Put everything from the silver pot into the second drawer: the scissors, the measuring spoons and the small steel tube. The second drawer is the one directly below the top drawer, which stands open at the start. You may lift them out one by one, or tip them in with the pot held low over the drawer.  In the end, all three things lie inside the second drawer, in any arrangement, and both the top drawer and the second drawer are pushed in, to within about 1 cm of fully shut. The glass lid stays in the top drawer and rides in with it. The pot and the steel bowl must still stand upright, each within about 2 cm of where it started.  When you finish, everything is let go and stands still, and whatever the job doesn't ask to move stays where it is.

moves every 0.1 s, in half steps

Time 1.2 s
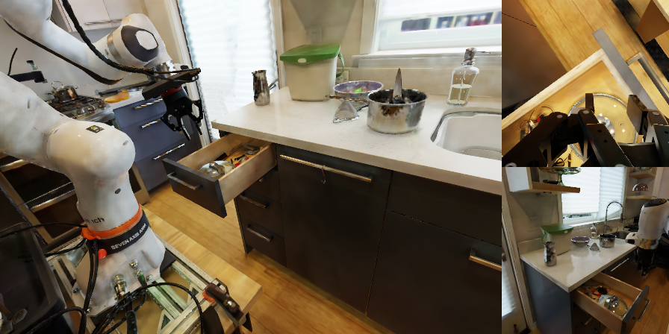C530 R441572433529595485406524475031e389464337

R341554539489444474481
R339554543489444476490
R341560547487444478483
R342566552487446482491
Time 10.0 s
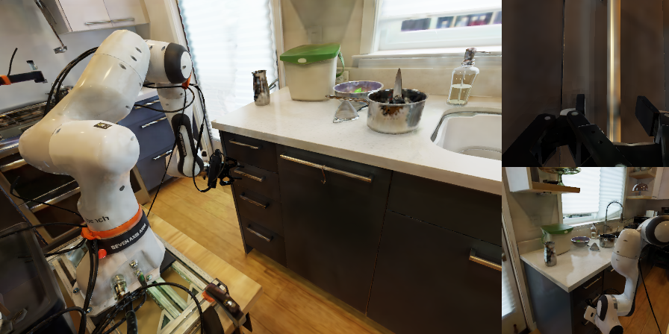C530 R469651501585542532469588465051e428512436

R492498490
R496496492
R500494494
R502494496
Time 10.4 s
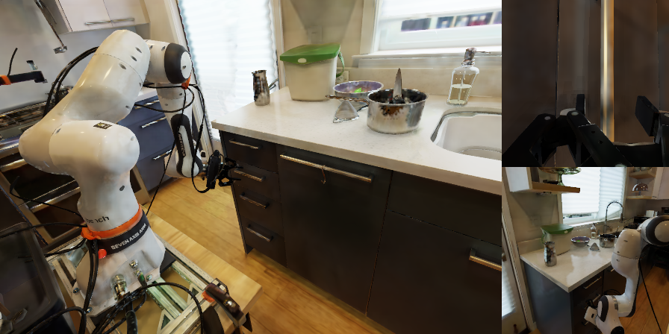C530 R468651500584543532469588464051e428512436

R504492498
R502492498
R502492500
R502492500
R502492502
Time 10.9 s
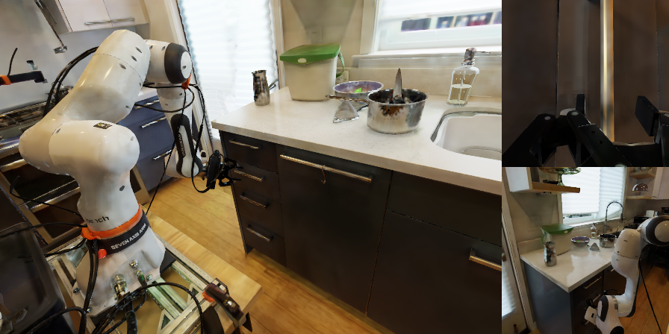C530 R468651499585543532468588465051e428512436

R500494500
R500496500
hold
hold
hold
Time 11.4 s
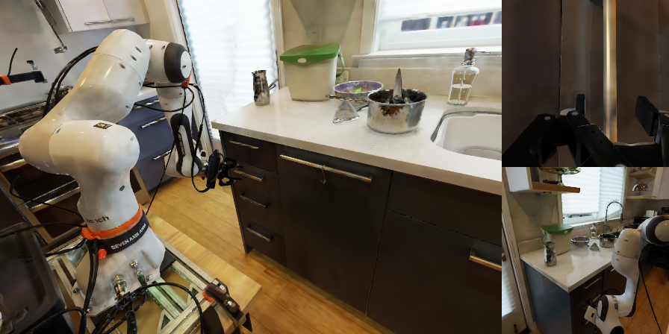C530 R468650499585543532469588465051e428512436

R500498500500498500460
R500498500500498500460
R500498502500498500460
R500500502500498500463
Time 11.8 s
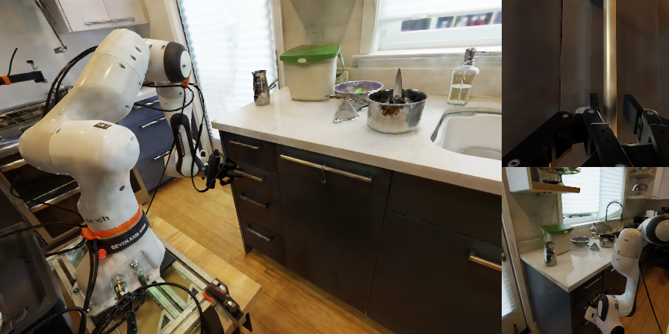C530 R468650499585543532469588465022e428511435

R500500502500498500473
R500502502500498500483
R500502502500498500487
R500502502500498500487
R500502502500498500487
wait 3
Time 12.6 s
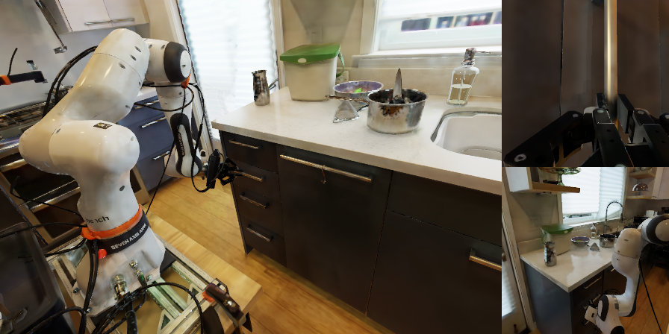C530 R468650499585542532469588465013e428511435

hold
R486502488498500504490
R475502473494500506490
R448504444488500512490
